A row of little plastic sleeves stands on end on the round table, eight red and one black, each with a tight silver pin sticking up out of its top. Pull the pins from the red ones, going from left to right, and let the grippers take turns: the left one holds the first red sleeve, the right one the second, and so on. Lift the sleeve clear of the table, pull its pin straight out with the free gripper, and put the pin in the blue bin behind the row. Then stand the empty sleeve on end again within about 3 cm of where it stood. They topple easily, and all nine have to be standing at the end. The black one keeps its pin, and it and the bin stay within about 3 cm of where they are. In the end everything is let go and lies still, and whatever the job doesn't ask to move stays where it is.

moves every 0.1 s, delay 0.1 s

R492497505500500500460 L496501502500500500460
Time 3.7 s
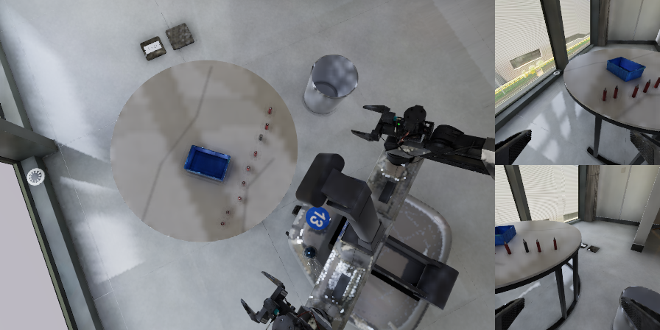C580 R595737332424550543549500587095 L501726199436559550565507576094

R483492511500500500460 L492501506501500500460
R475491515499500499460 L490503508500501500460
R470492516499500498460 L489505507499500499464
R470493517499500497472 L489505507500500499477
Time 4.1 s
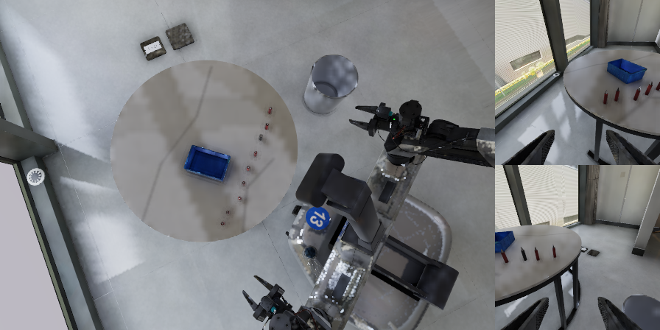C580 R588733335423547543549501587041 L499726201435558550565507576043

R472493521499502496488 L489506507500500499490
R469491520 L489506507
R467490520 L489506507
R479495513 L492504504
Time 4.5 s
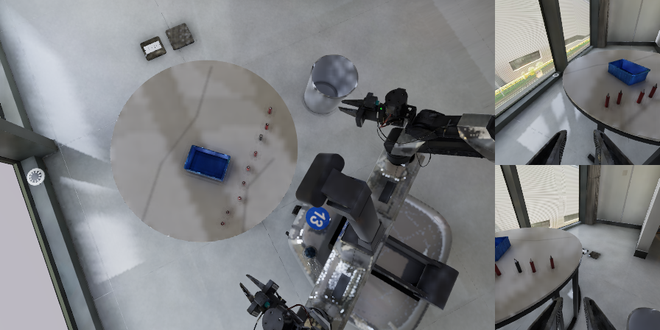C580 R577729343424549543549500587022 L495728204436557551565507575027

R478496511 L492505504
R473491515 L489504505
R467488519 L489505507
R464491511500497500500 L488506507
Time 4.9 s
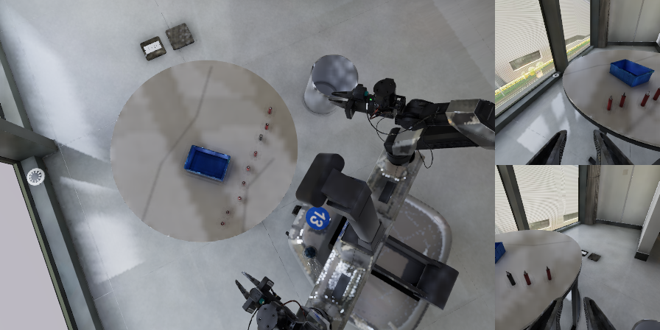C580 R570726347424549543549500587022 L492729205435557550565507576027

R462494505500496500500 L488506508
R469497499499495501500 L490505506
R470499490500494501500 L492505506
R469500483501494501500 L491504507
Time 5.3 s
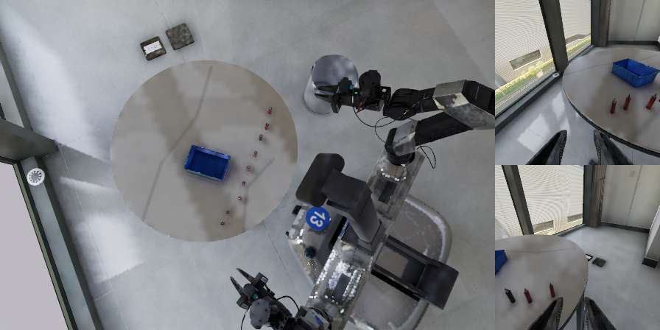C580 R556722351422548541546500589022 L488731208436558550565507576027

R465500476499492502500 L491504507
R467503473499491501500 L493506509500502499500
R469504471499491501500 L494507510500503499500
R472504472499492501500 L496507509501504499500
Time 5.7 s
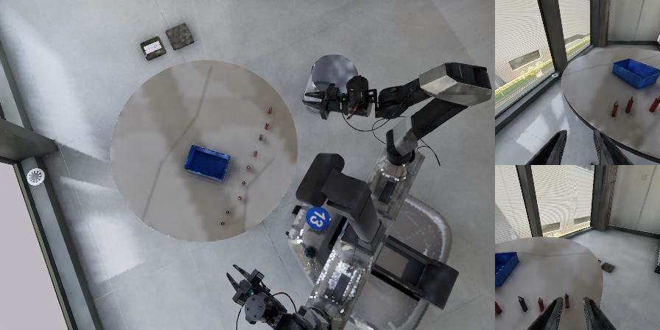C580 R545721343418546534538499592022 L485732210436558551566507575027

R474505470500492501500 L497509509500504499500
R474506468500492502500 L496509508500503499500
R477506471500493501500 L497508508500503499500
R478508471500493500500 L497508509500504499500
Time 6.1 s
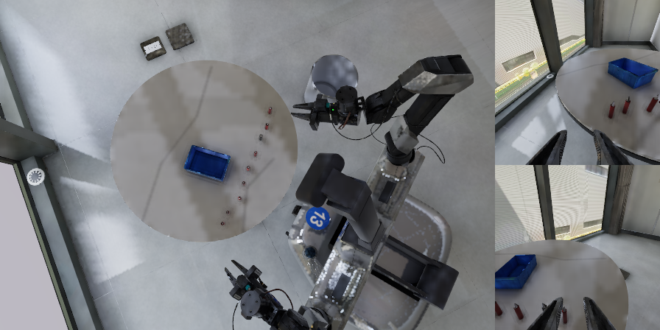C580 R535722333414544526529500596022 L484734214439558554569506572027

R477506468500492501500 L498508510500505499500
R481506472500493501500 L498508508500504498500
R481507472500494501500 L498508509501504498500
R479506469500494501500 L497508510501504499500
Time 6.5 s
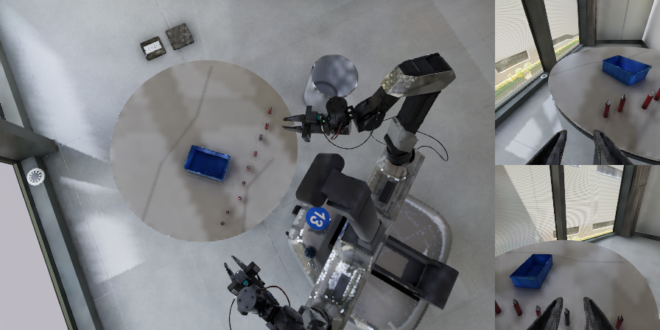C580 R529723324411542519521500598022 L484737216442558557573506568027

R483507473500494501500 L498508507500503499500
R483507472500494501500 L499509507500504499500
R481507469500493501500 L498508509500505499500
R485506475500495501500 L498507507500503499500
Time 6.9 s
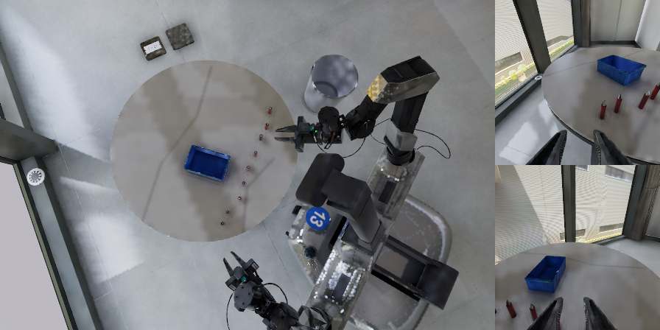C580 R521725313409540512513500599022 L483739220446558561577505564027

R485507474500495500500 L498507508500503499500
R482507470500494501500 L498507510501505499500
R486505477500496501500 L498505507501504499500
R487508476500496500500 L497506506500503499500
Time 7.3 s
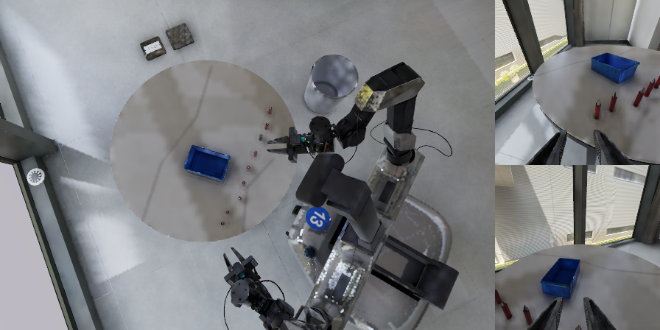C580 R515726304408538506506500600022 L483742223450559564580503559027

R484505472500495501500 L497506508500504500500
R482506467500495501500 L497508510501505499500
R482508466500495501500 L497508510501505499500
R483508467500496501500 L496508509500504499500
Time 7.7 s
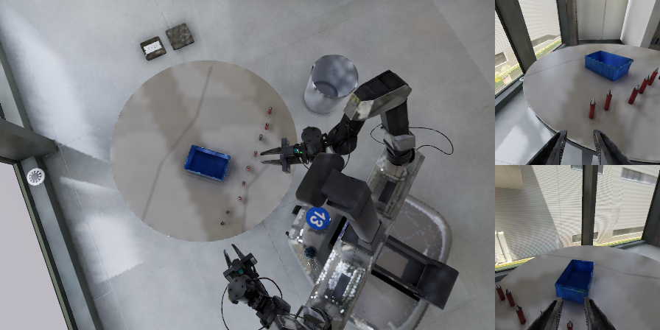C580 R510727296407537501501500600022 L483744225454559567583503555027

R484508469500497500500 L496507509500504499500
R484509467 L496507510501504499500
R482509464 L496508511501504499500
R483509464 L496508511500505500500
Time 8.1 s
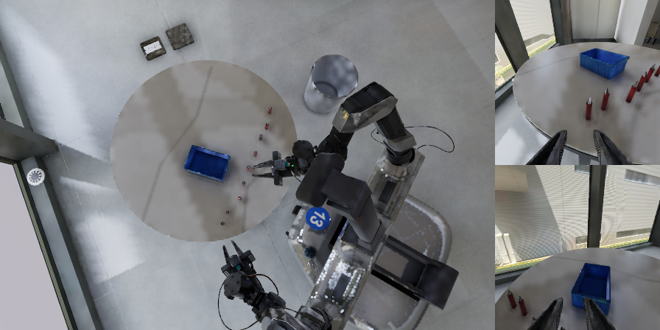C580 R503729285407536498498501600022 L482747228458559569586502551027

R484511464 L497508511500505500500
R485510467 L497508511501504499500
R488509472 L497507510501504499500
R491508477 L497506509501503499500
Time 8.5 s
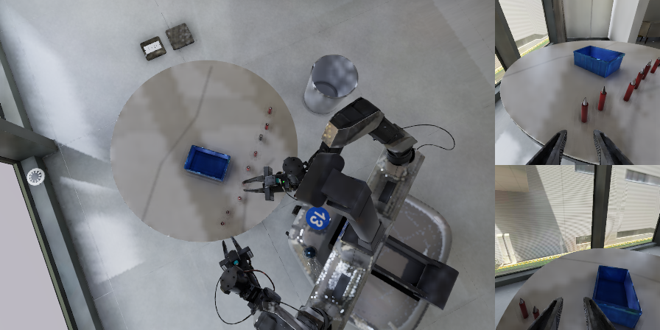C580 R496731273407536497498501600022 L482750232463560571589501545027

R492507480 L497505508501503500500
R494506483 L497505508
R495505486 L497504507501502500500
R496504488 L498503506
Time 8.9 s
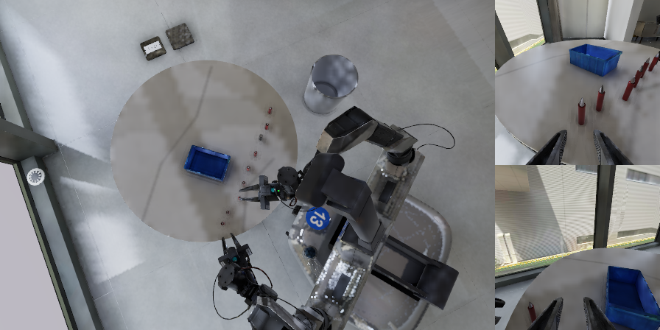C580 R493732267407536497497501600022 L481752234466560573591500542027

R496503490 L497502505501502500500
R497503490 L497501505
R497503490 L497501504
R497503490 L497502504500501500500
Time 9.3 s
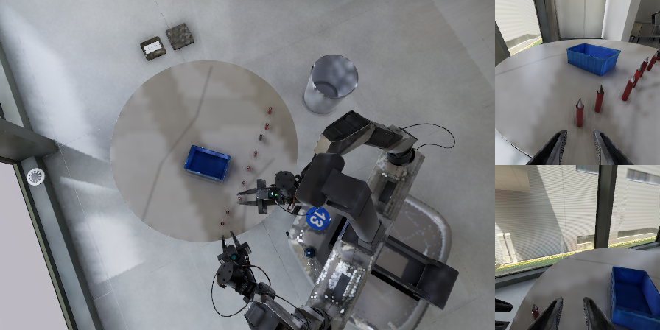C580 R491733264407536497497501600022 L481754236468560574592500540027

R498503493 L498501504
R500503496 L498499503
R501502497 L499499502
R500501498 L498499502
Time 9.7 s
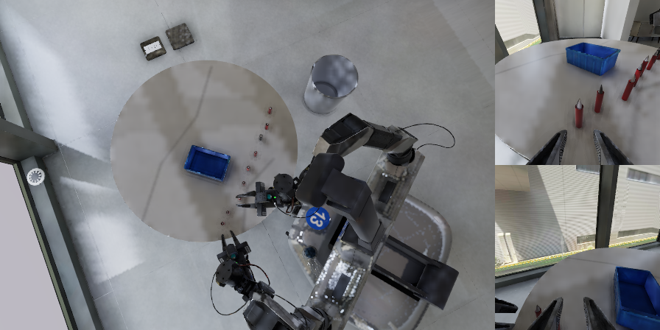C580 R490733262407536497497501600022 L481754236468560574592500540027

R500501498 L498498502
R500501498 L498498501
R501501498
hold
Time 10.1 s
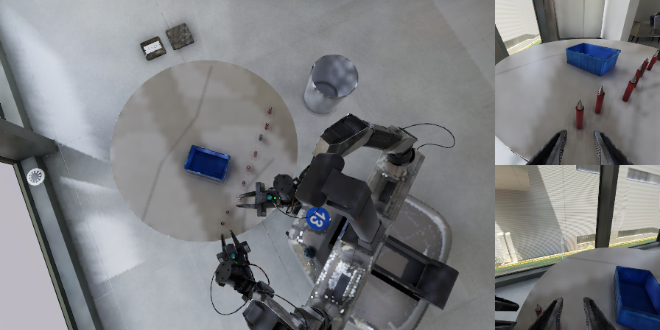C580 R490734262407536497497501600022 L481754237468560574592500540027

hold
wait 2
R499500499500498501500 L496507508
R498500499500497501500 L492514515
R497500498500492502500 L490524522
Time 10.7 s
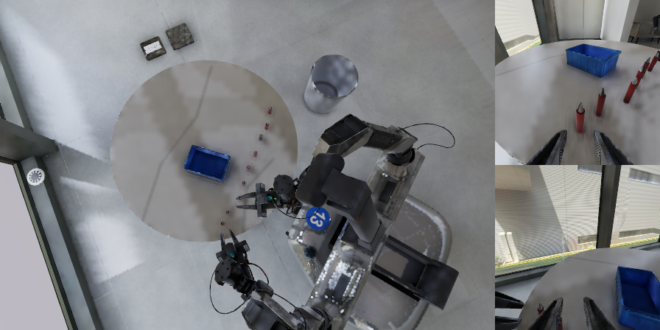C580 R490733261407536495495500600022 L479754238468559574592500539027

R495499498500488504500 L491529525
R495500502500492502500 L495524519
R496500504500493502500 L500515509
R496499501500491503500 L501507502
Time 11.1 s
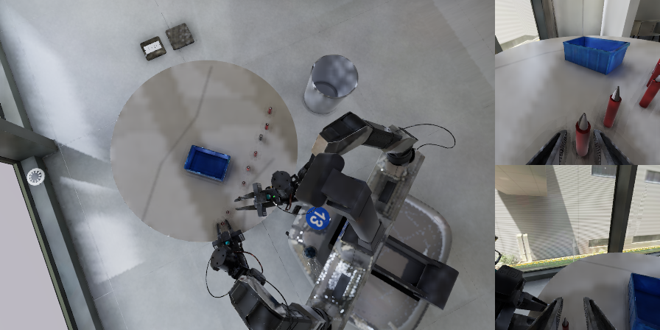C580 R489733259407532483482500598022 L476762246469560574592500539027

R496500502500491503500 L500501500500500500474
R496500502499491502500 L500500500500500500474
R496500502499491502500 L500492500500501500487
R495500502500491503500 L500484500500502500490
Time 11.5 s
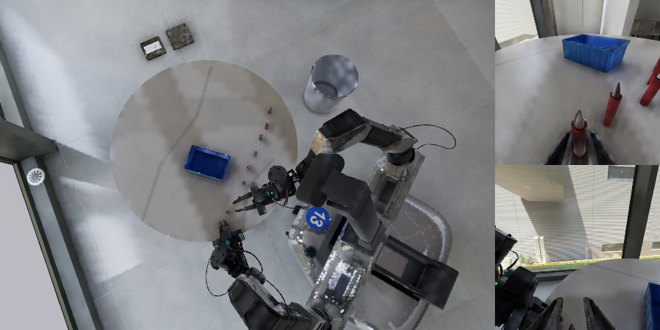C580 R488733257409529471469500595022 L476763246469560574592500539011

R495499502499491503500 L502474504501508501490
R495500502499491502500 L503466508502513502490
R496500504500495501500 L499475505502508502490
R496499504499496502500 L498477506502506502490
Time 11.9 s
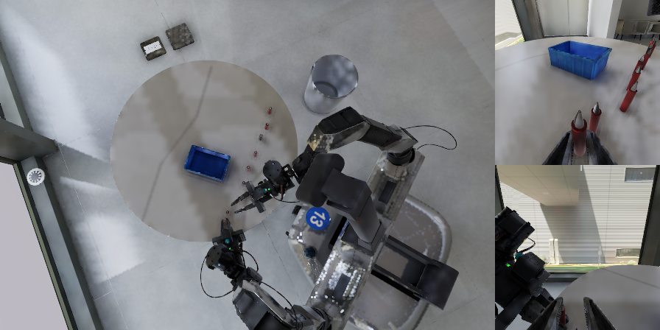C580 R487734256413526457456500590022 L479755248480560577596499527011

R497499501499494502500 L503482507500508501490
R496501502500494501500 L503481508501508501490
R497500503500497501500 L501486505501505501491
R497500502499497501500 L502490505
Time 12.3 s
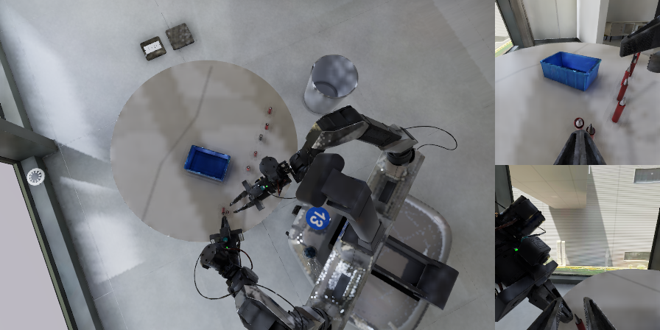C580 R486733256416523450449500586022 L479750250487560579599499517000

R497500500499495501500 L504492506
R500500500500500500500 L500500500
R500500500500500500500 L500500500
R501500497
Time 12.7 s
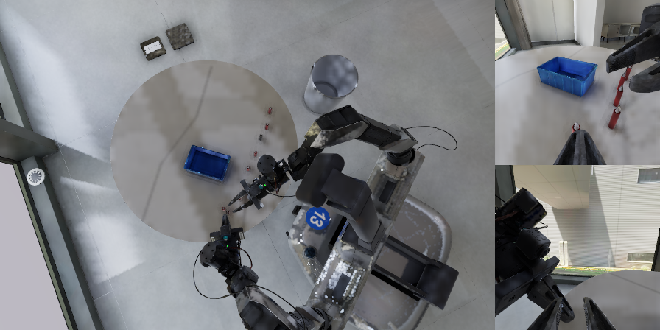C580 R486733256418523448447500585022 L480747252488559580599500515000

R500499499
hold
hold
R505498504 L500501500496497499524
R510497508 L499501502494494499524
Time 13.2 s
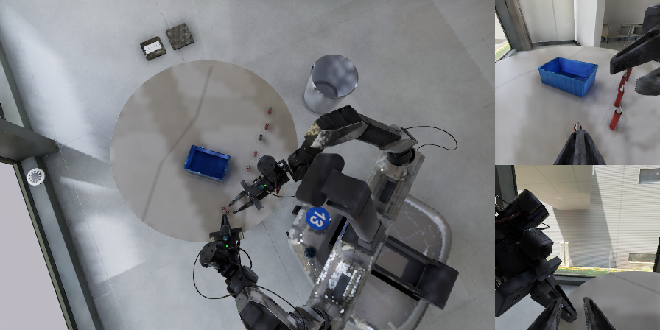C580 R486733255418523447446500584022 L479748251487560579599500517003

R513495510 L501497506492492498517
R512491513 L502496507489490497500
R512492513 L503494508489489496500
R512493513 L503495509489489495500
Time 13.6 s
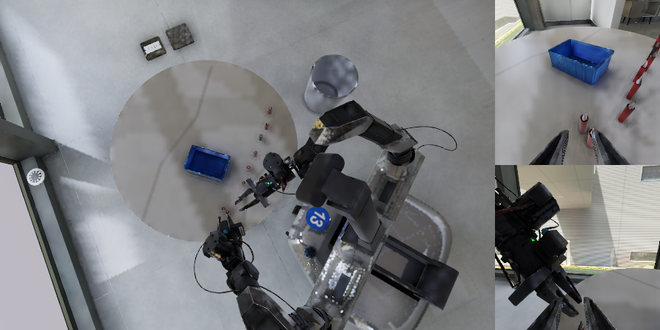C580 R491733258419524446445501583022 L478749251478573565595501532023

R511493512 L503496509489489494500
R510493511 L503497510490489494500
R509493510 L504500509489490493500
R509494510 L504501508489490492500
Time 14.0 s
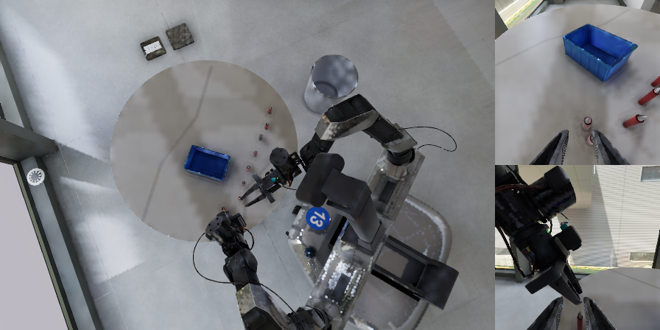C580 R495732261419524446445501583022 L478748252473583549588501548023

R509495510 L503501509489489491500
R509495510 L502502509489489491500
R508495509 L502503509490490491500
R506495508 L502504508491492492500
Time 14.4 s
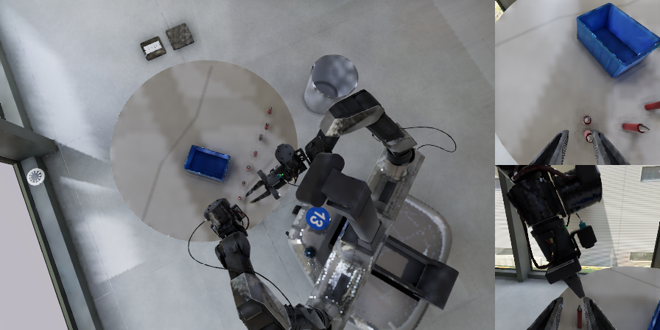C580 R500731263419524446445501583022 L478747254476593528576500565023

R505496507 L502505507493493494500
R505496507 L502505506494494494500
R505496507 L502504505495495494500
R505496507 L501503505495495495500
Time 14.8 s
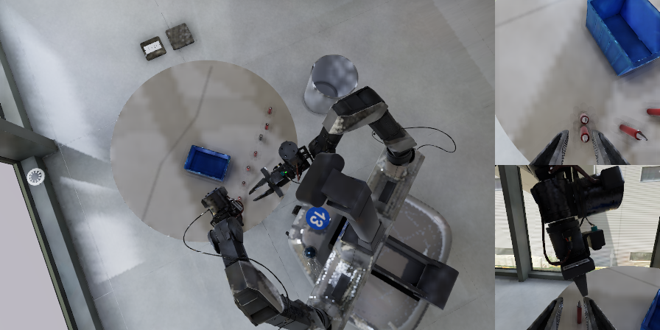C580 R502730265419524446445501583022 L479747255482597517569500573023

R503496506 L501503504497498497500
R501497504 L501504503
R500498503 L502503501
R500500502
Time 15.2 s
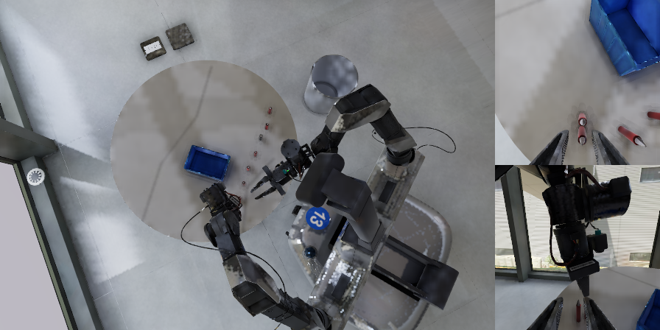C580 R503729266419523447445500584022 L478747256484598513566500575023

R500499502
R500499502
hold
hold
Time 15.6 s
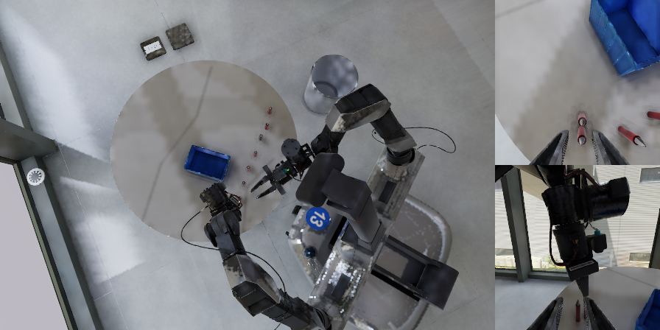C580 R503729266419523447445500584022 L479747256485598513566500575023

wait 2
L498515503
L496529506500501500500
L497531503
L498523499
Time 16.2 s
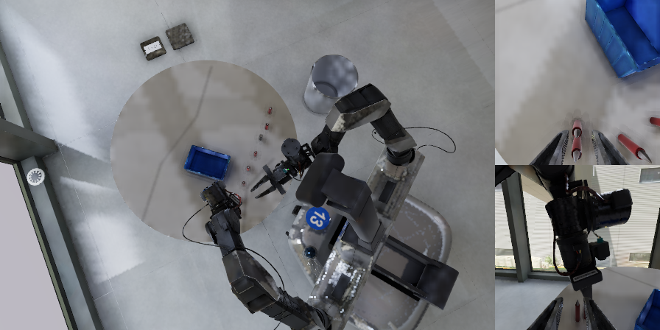C580 R503729267419523447445500584022 L478753258484598515567500574023

L498515499
L498507499
L499504498
L499502499500500500477
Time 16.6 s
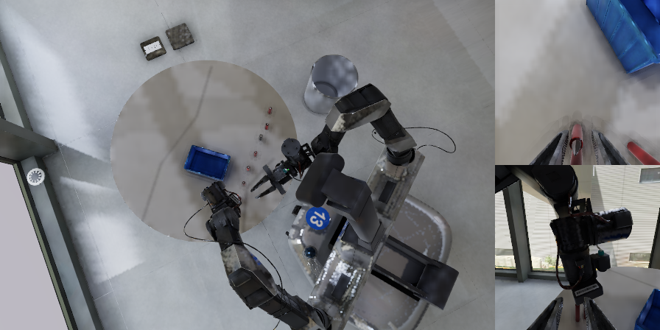C580 R503729267419523447445500584022 L478758259485598514567500574023

L499501499500500500477
L499501499500500500489
L499501499500500500489
L497492500500501500490
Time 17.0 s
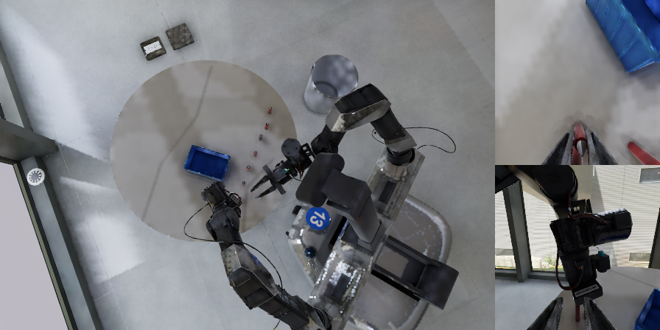C580 R503729267419523447445500584022 L478758259485598514567500574011

L495483500500503500490
L494480497500505500490
L494481493501506500490
L496487488501506500490
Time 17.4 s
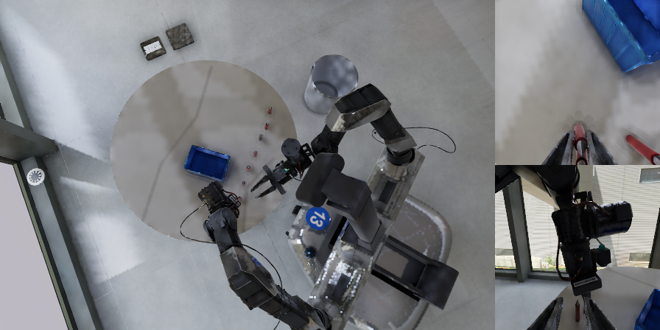C580 R503729267419523447445500584022 L477754258487598513572500569011

L497492485501505501490
L499498482500503501490
L499501483
L499500486500501501490
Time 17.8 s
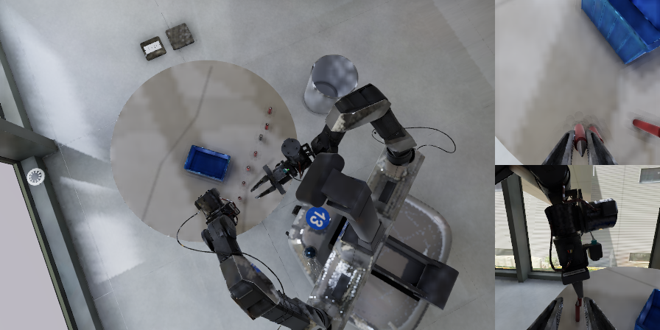C580 R503729267419523447445500584022 L476753252488598514577500564011

L499500489
L500500491
L500500492501501500490
L500500492
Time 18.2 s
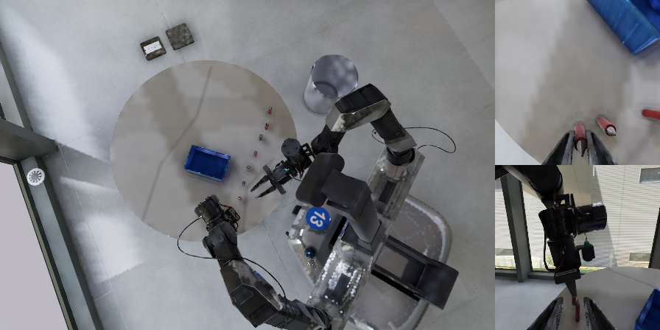C580 R503729267419523447445500584022 L476754249487598514577501564011

L499500492
L499499494
L499498497
L499498499
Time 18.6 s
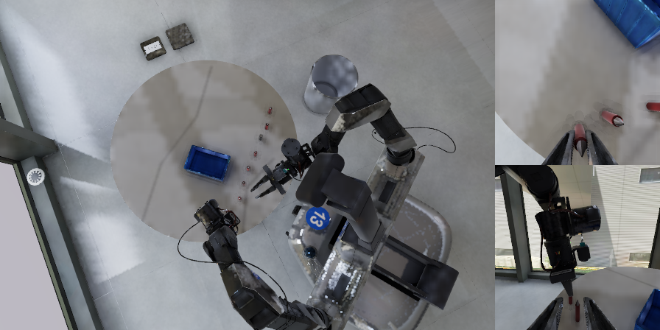C580 R503729267419523447445500584021 L477754246488598515578500563011

hold
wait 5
L500505500501501499490
L500509499502501497490
L500511498501500497490
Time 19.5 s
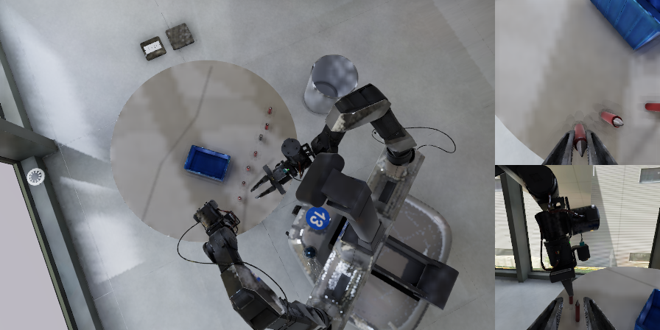C580 R503729267419523447445500584021 L476754246488598516578499562011

L499510498501499498490
L500509499
L500508498
L501506499
